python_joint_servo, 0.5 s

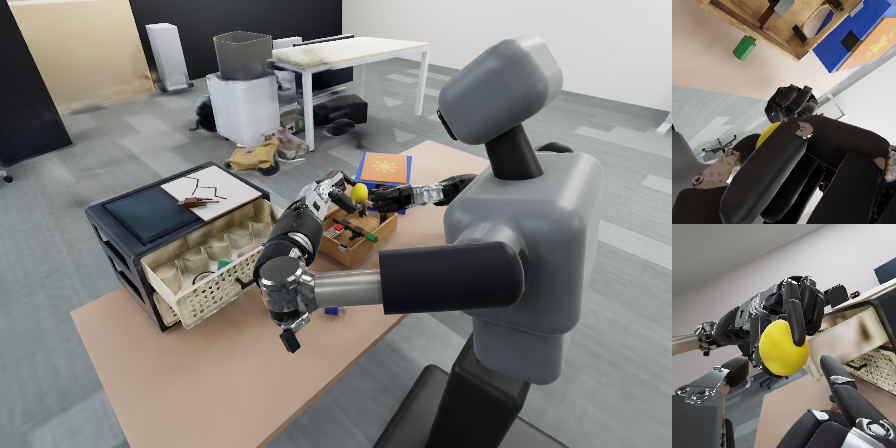R joints -45 -47 47 -119 -78 -2 -30, 328 -19 230, 30 92 26, 89 -17 -43, 57, tips 23 5 163, 10 74 151, -2 34 79, -16 33 80, -26 24 71. L joints -82 53 -63 -96 31 -6 -14, 335 0 232, -24 -78 -57, 67 -56 49, 34, tips -23 17 163, -10 62 148, 2 34 81, 17 33 81, 27 23 72. Camera -56 613 679, 49 -64 -59, -80 -61 0
right.servo_j([-0.777, -0.827, 0.827, -2.085, -1.367, -0.027, -0.522])
right.gripper.move(0.057)
right.move_thumb(0.023, 0.005, 0.163)
right.move_index(0.010, 0.074, 0.151)
right.move_middle(-0.002, 0.034, 0.079)
right.move_ring(-0.016, 0.033, 0.080)
right.move_little(-0.026, 0.024, 0.071)
left.servo_j([-1.428, 0.930, -1.092, -1.684, 0.541, -0.105, -0.247])
left.gripper.move(0.034)
left.move_thumb(-0.023, 0.017, 0.163)
left.move_index(-0.010, 0.062, 0.148)
left.move_middle(0.002, 0.034, 0.081)
left.move_ring(0.017, 0.033, 0.081)
left.move_little(0.027, 0.023, 0.072)

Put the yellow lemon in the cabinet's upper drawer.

right.servo_j([-0.715, -0.992, 0.715, -2.145, -1.478, -0.016, -0.430])
right.gripper.move(0.064)
right.move_thumb(0.023, 0.006, 0.163)
left.gripper.move(0.000)
